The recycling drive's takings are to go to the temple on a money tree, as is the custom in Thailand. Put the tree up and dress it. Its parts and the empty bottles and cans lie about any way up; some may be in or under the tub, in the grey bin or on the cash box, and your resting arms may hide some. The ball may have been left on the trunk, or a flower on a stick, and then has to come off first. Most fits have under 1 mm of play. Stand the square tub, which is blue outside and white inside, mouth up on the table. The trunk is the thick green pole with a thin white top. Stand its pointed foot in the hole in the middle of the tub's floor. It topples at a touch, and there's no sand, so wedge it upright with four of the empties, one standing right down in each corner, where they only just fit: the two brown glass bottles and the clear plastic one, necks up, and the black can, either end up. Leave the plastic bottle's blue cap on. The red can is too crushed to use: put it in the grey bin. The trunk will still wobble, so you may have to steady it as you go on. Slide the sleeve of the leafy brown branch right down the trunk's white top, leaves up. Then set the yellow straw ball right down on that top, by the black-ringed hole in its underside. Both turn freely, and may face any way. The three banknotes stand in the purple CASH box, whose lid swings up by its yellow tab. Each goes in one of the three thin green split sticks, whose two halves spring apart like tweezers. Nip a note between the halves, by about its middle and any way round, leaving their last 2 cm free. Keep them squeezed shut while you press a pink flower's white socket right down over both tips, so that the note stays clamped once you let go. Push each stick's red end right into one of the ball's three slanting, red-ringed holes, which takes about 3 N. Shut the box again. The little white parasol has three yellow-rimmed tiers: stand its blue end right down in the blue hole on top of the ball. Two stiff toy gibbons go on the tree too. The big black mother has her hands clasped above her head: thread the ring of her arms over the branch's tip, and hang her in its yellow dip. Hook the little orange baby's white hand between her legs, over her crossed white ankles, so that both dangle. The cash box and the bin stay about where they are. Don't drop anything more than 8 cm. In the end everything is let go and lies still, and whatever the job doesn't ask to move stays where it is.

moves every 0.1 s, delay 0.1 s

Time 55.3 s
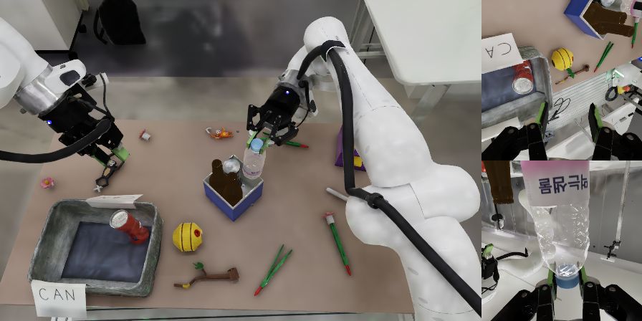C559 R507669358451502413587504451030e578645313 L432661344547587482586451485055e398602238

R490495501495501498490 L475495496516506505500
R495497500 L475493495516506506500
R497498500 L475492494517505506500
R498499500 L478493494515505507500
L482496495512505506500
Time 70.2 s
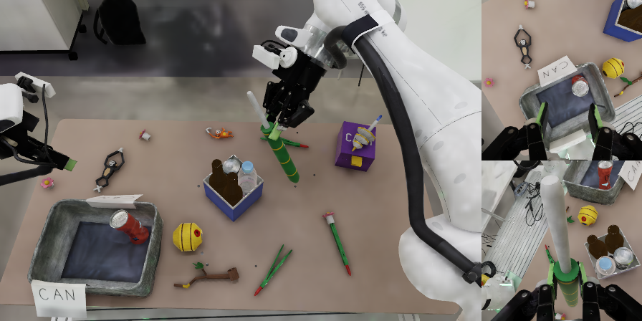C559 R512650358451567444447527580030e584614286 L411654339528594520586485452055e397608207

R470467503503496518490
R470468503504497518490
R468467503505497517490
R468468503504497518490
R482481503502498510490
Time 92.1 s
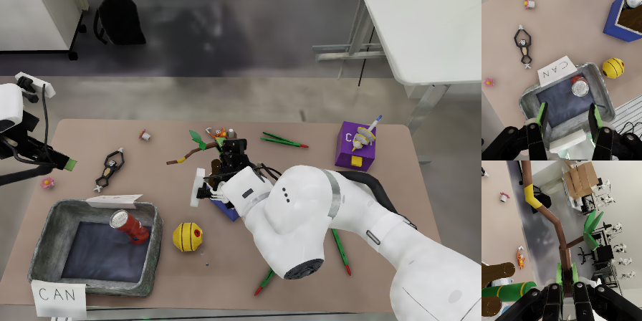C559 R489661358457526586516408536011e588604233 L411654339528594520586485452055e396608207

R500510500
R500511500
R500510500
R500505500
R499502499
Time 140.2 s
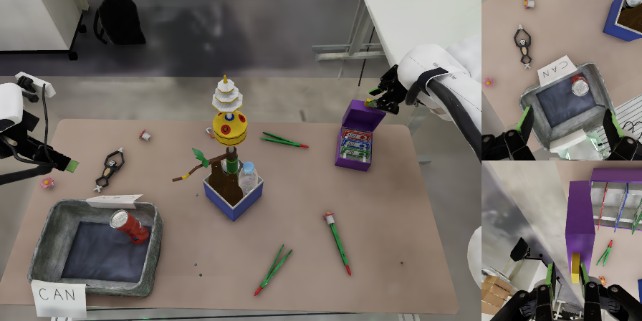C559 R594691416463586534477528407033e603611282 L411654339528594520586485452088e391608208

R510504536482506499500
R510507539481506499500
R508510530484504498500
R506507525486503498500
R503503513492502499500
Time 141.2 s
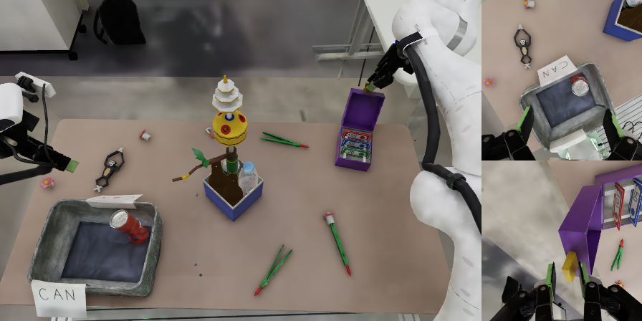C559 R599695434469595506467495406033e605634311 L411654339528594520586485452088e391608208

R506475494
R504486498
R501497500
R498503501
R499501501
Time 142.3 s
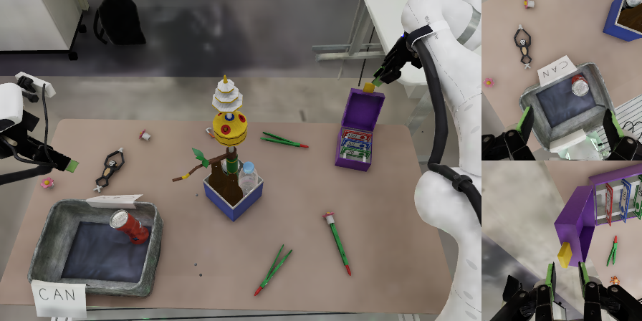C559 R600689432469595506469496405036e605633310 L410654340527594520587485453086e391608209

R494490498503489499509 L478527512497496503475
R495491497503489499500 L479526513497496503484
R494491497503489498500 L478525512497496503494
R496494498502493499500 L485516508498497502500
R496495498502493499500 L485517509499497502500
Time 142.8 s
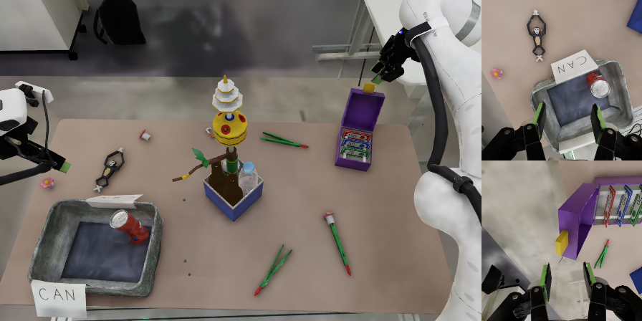C559 R598684431470595506486501401046e605632309 L400666345522596515590486459061e392606215

R496494498503490499500 L483520509498496503500
R493492497504488499500 L476527511497495504500
R495494497502492500500 L485518510498497502500
R496496497502493499500 L486516508499497502500
R495495498503490499500 L482518508498496503500
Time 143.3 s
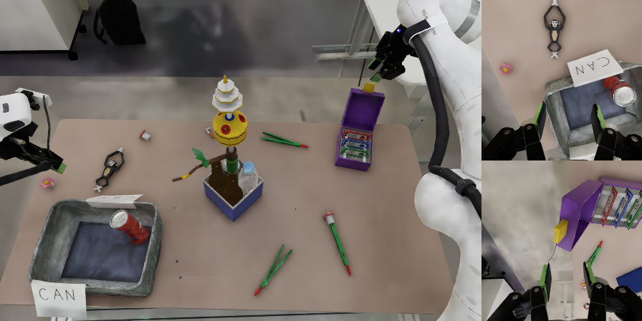C559 R595681430471595506503507400046e604630308 L391677349517598513593488466061e393603223

R492492497503489499500 L476528512497496504500
R495495498502493499500 L486519511498498502500
R497497498502492499500 L487515509499497502500
R494496498503489499500 L482517508498496503500
R491494497503489499500 L476528512497495504500
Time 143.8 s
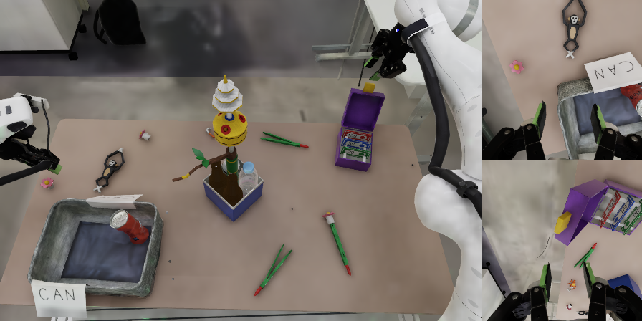C559 R592679429471596506519512403046e603629307 L383686353513599510596491472061e394602230

R495495497502493499500 L485520511498497502500
R495496497502493499500 L486515510499497502500
R494497497503490499500 L483516508499496503500
R491495497503488499500 L476527512498495504500
R494497498502492499500 L486520510498497503500
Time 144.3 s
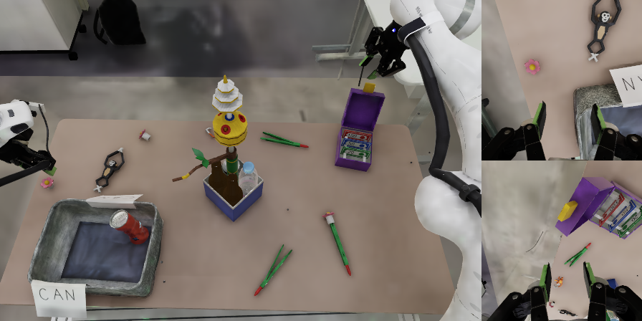C559 R588676428472596506536516408046e602628306 L373698358507600506598494480061e394602240

R495498498502493499500 L486515509498498503500
R493497497503490499500 L482516509498496503500
R490496496503489499500 L476527512498495504500
R495498497502493499500 L485520511499497503500
R494499497503490499500 L487515509499497503500
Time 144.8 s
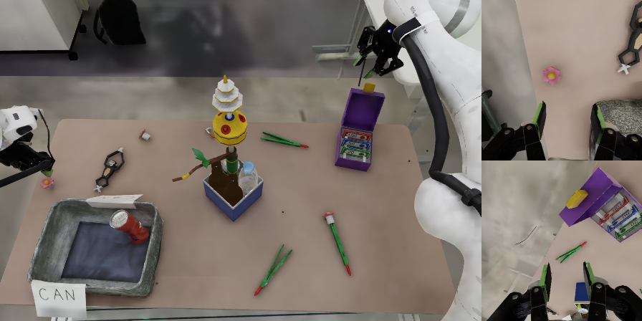C559 R584674426473596506551519416046e601626304 L363711363502600503599499487061e393603254

R490498496504486498500 L482515509498496503500
R490497497503489498500 L482518509498497503500
R490498497503488498500 L489515509
R489499496504484499500 L494507505500499501500
R485499494505482498500 L495503502
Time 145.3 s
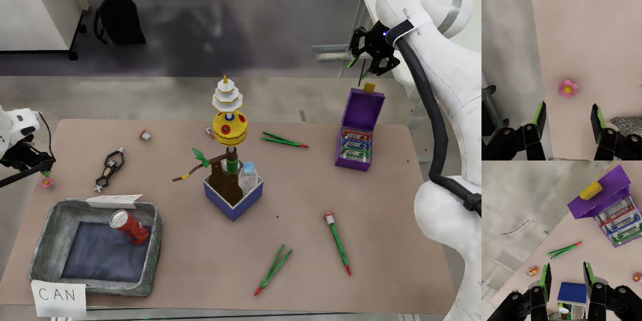C559 R579673424474596505571523434046e599624302 L356718366498600500600502491061e393605262

R485499494505482498500 L498503502
R485502494505483498500 L502499502
R486503495505483498500 L501498501
R485504494505482498500
R484504494504482498500
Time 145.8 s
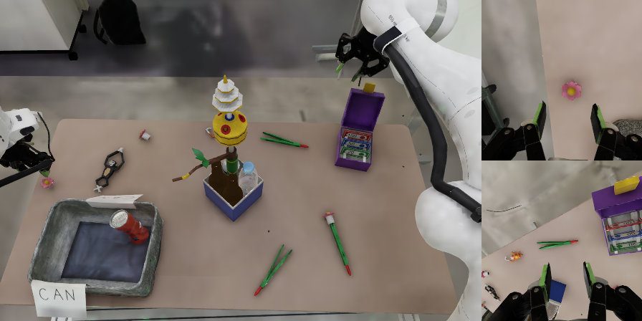C559 R571674421476597506590525463046e597621299 L356718367498600500600502492061e393606263

R486506495504482498500
R486508495505482497500
R485508494505482498500
R485509494504482498500
R486510495504482498500
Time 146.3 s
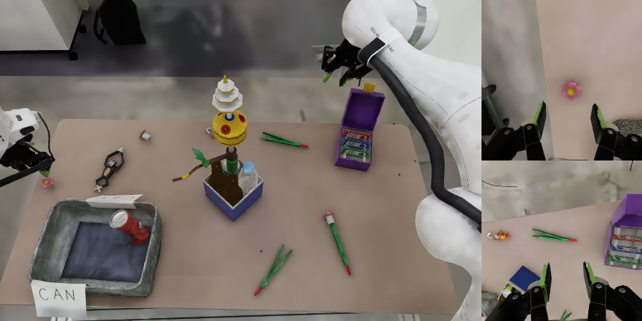C559 R563677418477597506597523494046e595619296 L356718367498600500600502492061e393606263

R486512496504482498500
R485513495504482498500
R486514495504482498500
R487515495505482498500
R486516494505482498500
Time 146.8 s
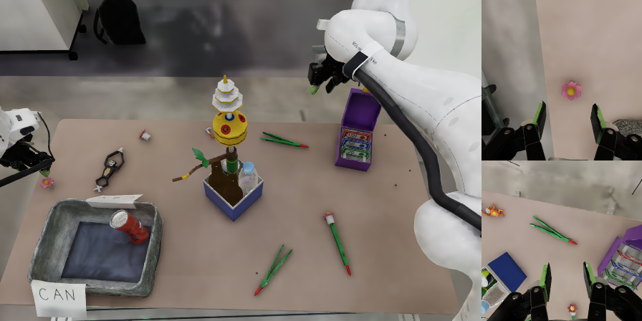C559 R555685416479598506593518532046e593618294 L356718367498600500600502492061e393606263

R487518495504483498500
R487519495503482498500
R487521496504482498500
R487522497504482498500
R488524496504482498500
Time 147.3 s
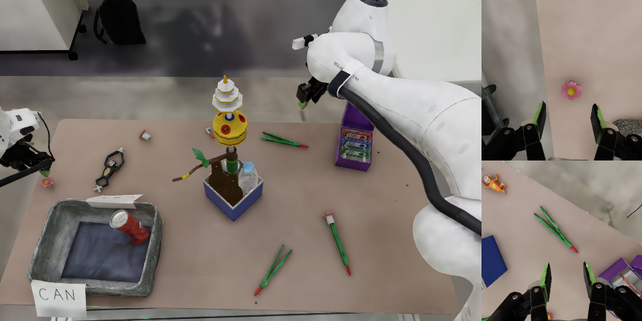C559 R548694413481598506579512560046e592618293 L356718367498600500600502492061e393606263

R489524497504482498500
R490527498504482498500
R489528497503482498500
R490528498503484498500
R492523499503486498500
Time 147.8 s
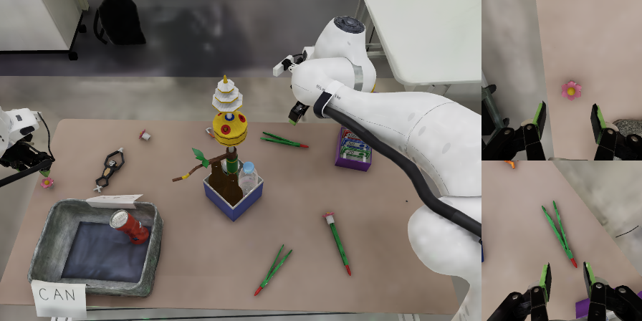C559 R542708410482598506555505583046e590619295 L356718367498600500600502492061e393606263

R494519499502489498500
R495514499502491499500
R497512500502493500500e504503505
R498510500501495500500e505502504
R499508501500495500500
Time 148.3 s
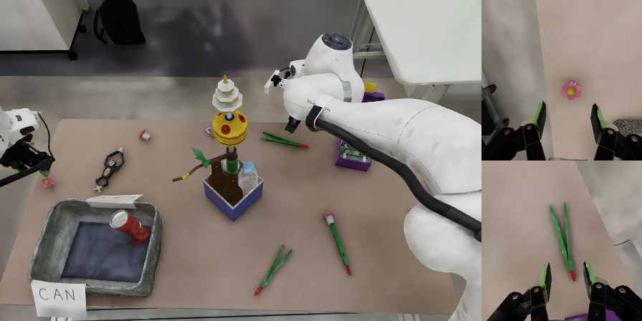C559 R540717409484598507539500592046e590620296 L356718367498600500600502492061e393606263

R498507501501496500500
R497506500501496500500
R498507500501496499500
R498507501500496499500
R498504502
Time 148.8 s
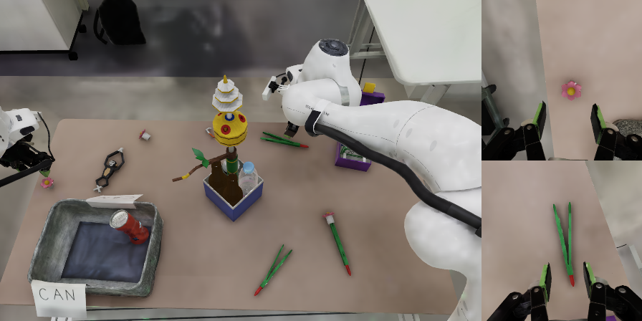C559 R539720409485599506532499595046e590621297 L356718367498600500600502492061e393606263

R499501502
R500498501
hold
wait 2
R499508501 L501508499500498500500
R498516502 L501517498500497499500
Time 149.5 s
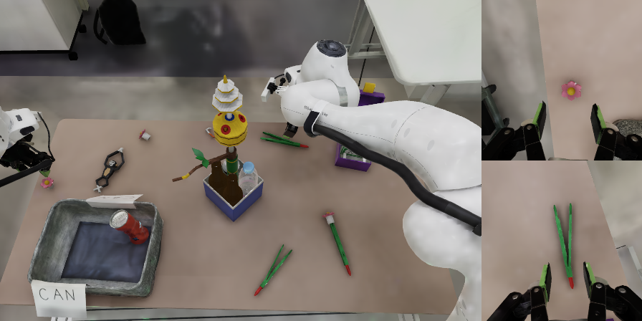C559 R538721409484599506531499595046e590623299 L356719367498600500600502493061e393606264

R496526503499500501500 L501526499500498498500
R496529503 L501529501500498498500
R496524503 L500524502
R496518503 L500520501
R496513502 L501514501
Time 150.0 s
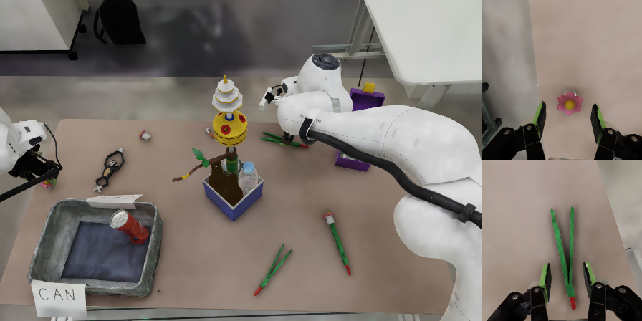C559 R537734410484599505531501595046e589627303 L356731366499600499600500496061e393608268

R497511502 L501512501
R499507502500500500468 L500507502501500499460
R500503502500500500468 L500504502501500499460
R500500502501500500471 L500501501500500499460
R500500501501500500481 L501501501500500500460
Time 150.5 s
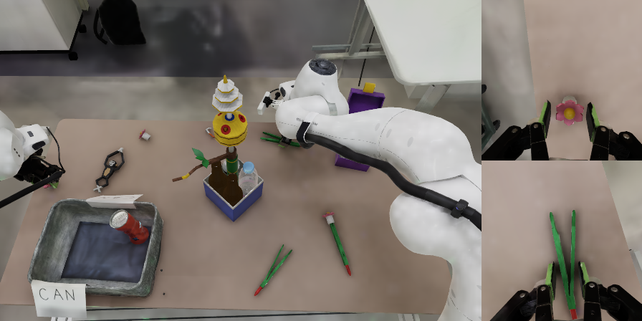C559 R536737410483598505531501595029e589628304 L356734366500600500600500496045e393608270

R500500501500500500490 L501501502500500500460
L500501502500500500467
L499501501500500500467
L500501500500500500467
hold
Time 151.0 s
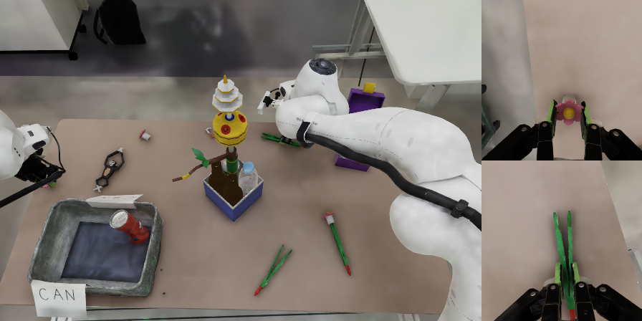C559 R536737410483599505531501595014e589628304 L356734366500600500600500496034e393608271

hold
R500487500
R501474500500500499500
R507463497499500494500
R512463495497500490500
R509479497498501492500
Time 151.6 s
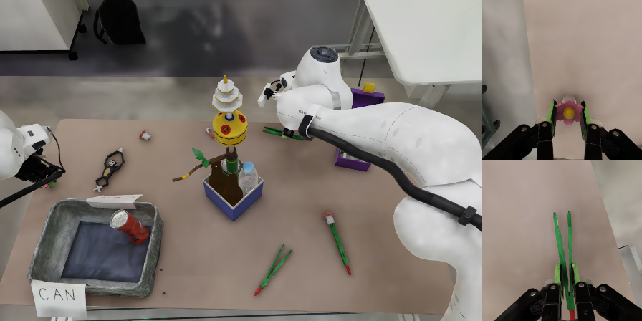C559 R539724410491599504531499595014e588625301 L356734366500600500600500496034e393608271

R512481498498501491500
R521479496497500486500
R517478497497500488500
R516479496497500488500
R526485495496500485500
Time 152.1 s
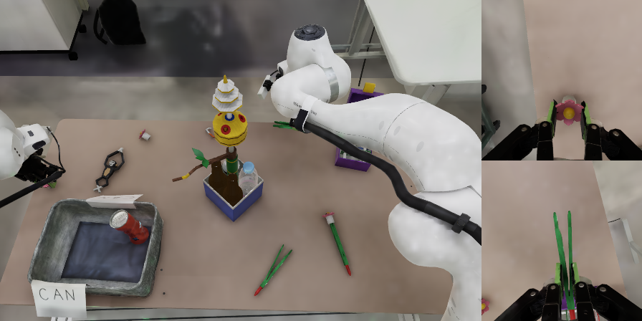C559 R546714408509600500530498595014e585625300 L356734366500600500600500496034e393608271

R521487497497500488500
R516484497497500489500
R528486495496500485500
R523489497497500487500
R518490496498500489500
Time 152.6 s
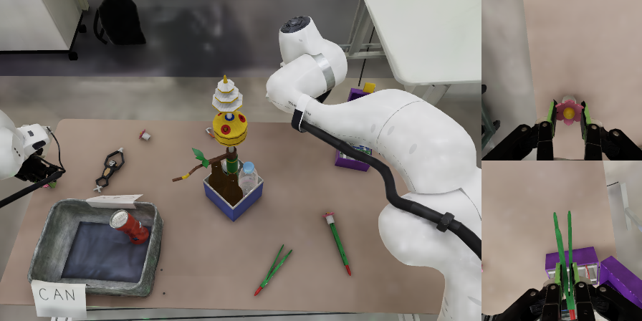C559 R558707406533594494528496596014e582627301 L356734366500600500600500496033e393608271

R528490494497500485500
R524491496497500488500
R520492496497500489500
R529491494496500485500
R524493497497500488500
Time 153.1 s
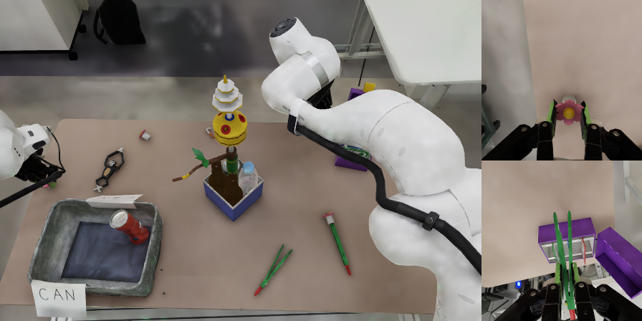C559 R572702404555583490527494596014e579629302 L356734366500600500600500496033e393608271

R518496497497500489500
R528494494496500485500
R536493493495500480500
R529497495496500483500
R518497497497500489500
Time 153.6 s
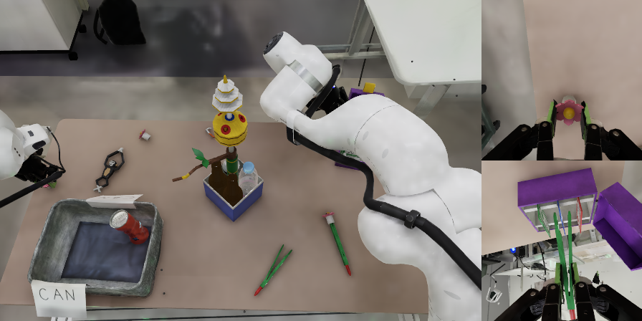C559 R585700401575564485525494597014e576632303 L356734366500600500600500496033e393608271

R515497497497499491500
R515496496497500490500
R516498497497500489500
R510500498498500492500
R509498498499500494500
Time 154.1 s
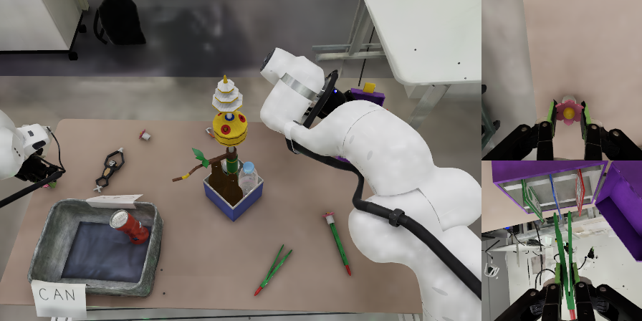C559 R592700400585550483523494597014e574635305 L356734366500600500600500496033e393608271

R508497498499500494500
R509499498498500493500
R508500499498500493500
R507499498498500494500
R507497498499500494500
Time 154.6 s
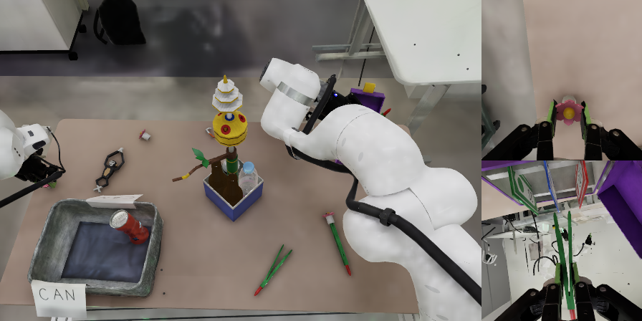C559 R596699399590540482523494597014e572637306 L356734366500600500600500496033e393608271

R505498499499500496500
R502500500
hold
R501498500
hold
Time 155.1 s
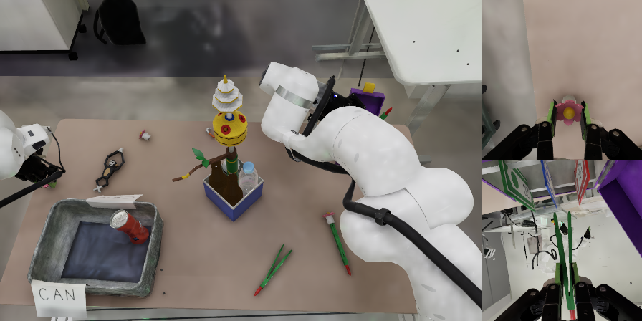C559 R597699400591537482522494597014e572639306 L356734366500600500600500496033e393608271

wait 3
R499506498497500501500
R497512497494500502500
R495517498496500502500
R495517501
R495519502
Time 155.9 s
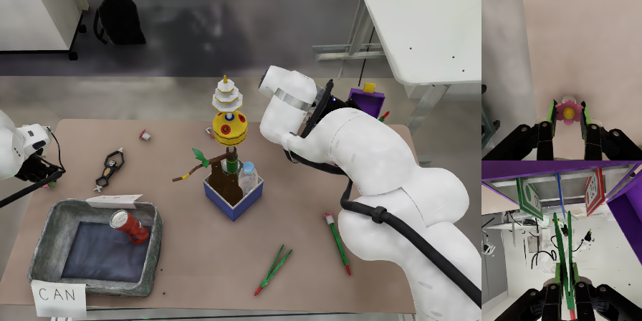C559 R596705398590537480522500598014e571641308 L356734366500600500600500496033e393608271

R495523502
R495525503
R495524503
R496517502
R497513501
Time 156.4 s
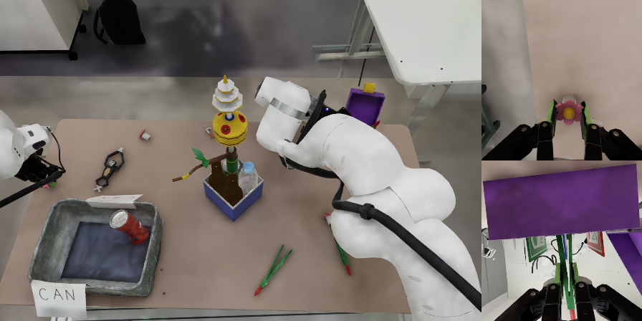C559 R594716399590537480522500598014e569646310 L356734366500600500600500496033e393608271

R498507501501500500486
R498504501500500500486
R499501501500500500489
R499501501500500500491
R499501501500500500491
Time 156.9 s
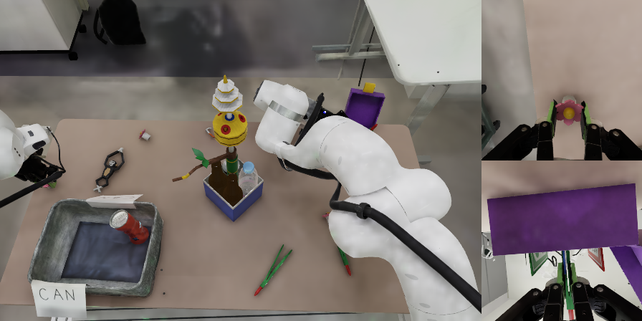C559 R593717399591537480522500598009e569647311 L356734366500600500600500496033e393608270

R499501501500500500491
R500487500 L501488499
R500473500 L502475499
R499456499501500502491 L512462495501500498490
R498452498501499503491 L520459491502500496490
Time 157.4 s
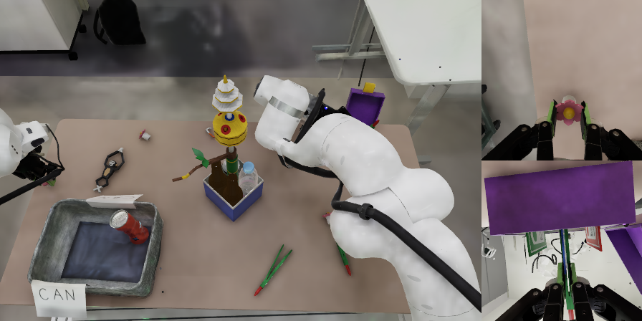C559 R593708400590539480522499598009e570643308 L358727366501600501600499496033e393607265

R496451495501498506491 L532464487503499495490
R493452492501498509491 L537467486504499495490
R488452488502497514491 L541467484505500494490
R486452485502496517491 L542466483505499493490
R485457483503495518491 L541467483504499493490
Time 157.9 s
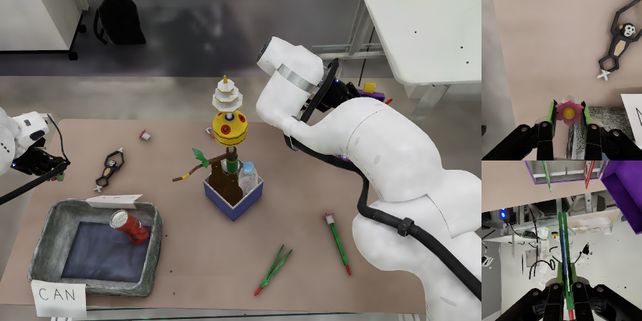C559 R588682396581557485517501599009e576627298 L378709359512599508599489496033e394603245

R484460483503495518491 L542467484504499494490
R482465483503495518491 L542467485504499494490
R481466482503495518491 L542467483505499494490
R480468481503495518491 L541467483505499493490
R479471480503495518491 L542468483504500493490
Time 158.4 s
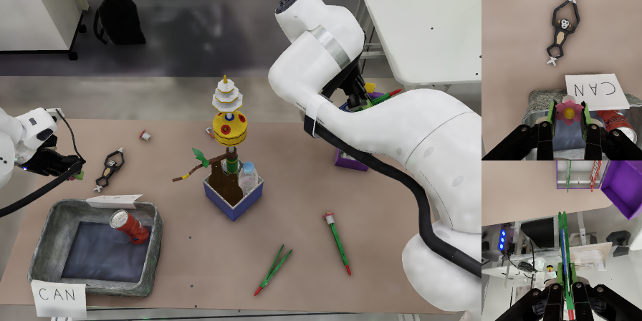C559 R578661386559581496508499600009e585613282 L400693352522596516598478496033e394603226

R481478482503495516491 L536472486503500494490
R485484485503496513491 L530476489503499496490
R487487487503496511491 L526479489503499496490
R492493493502498507491 L516486492502500497490
R491492491502498508491 L516485492502500497490
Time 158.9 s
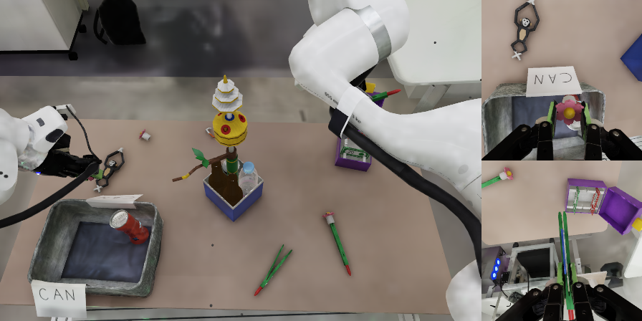C559 R569651379539592504502495600009e592606269 L416682346529593522596471494033e393606213

R487492489502497510491 L521482492502499496490
R483487484503496513491 L531476489503500495490
R492491488502498507491 L518484491502500497490
R492496491502498507491 L515487493502500497490
R487497492502496509491 L520483492502499496490
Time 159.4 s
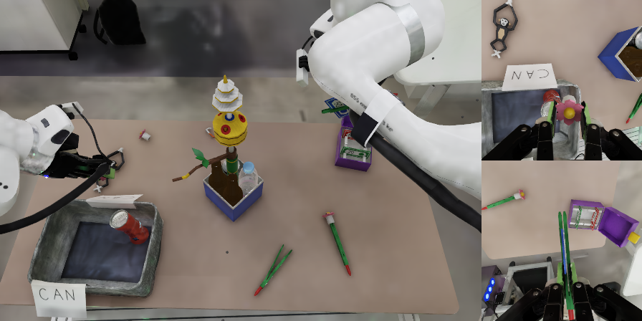C559 R563647374524597508498492600009e596603261 L425675343534591525594466494033e392608207

R483489485503496512491 L530475488503500495490
R493491487502498507491 L518484491502500497490
R491497491502498507491 L516486493502500497490
R486499491503497510491 L521483493502499496490
R483493484504496513491 L530475488503499495490
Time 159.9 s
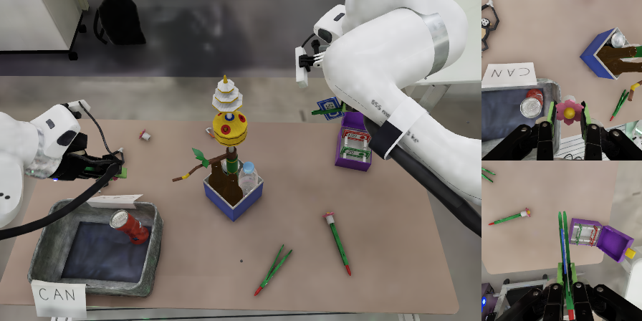C559 R555644369506599513494487599009e600602253 L438666339540587529592460493033e390611203

R493494487503497507491 L517484492502500497490
R491499491502497507491 L515486494502500497490
R485500492503497509491 L521483493502500496490
R483495485504496513491 L530475488503500495490
R493496487503498507491 L517483491502500497490
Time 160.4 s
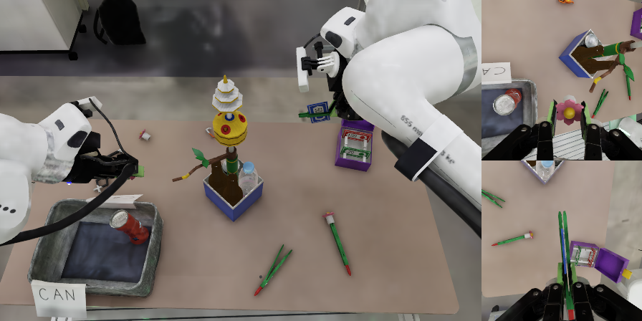C559 R548640362488597519491480598009e605601244 L450657335545583532589455491033e389613199

R491500490502498507491 L515485493502499497490
R486501492503497509491 L521482492502499496490
R482498485505496513491 L530475488503500495490
R493498488503498508491 L517484492502500497490
R491501490503497507491 L515486494502500497490
